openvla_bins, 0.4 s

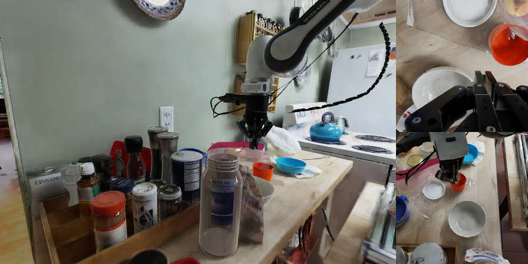R 189 46 652, -4 99 10, 97 2 25, 8. Camera 315, 2 -98 -20

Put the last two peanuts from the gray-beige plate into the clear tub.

139 119 162 131 143 129 0
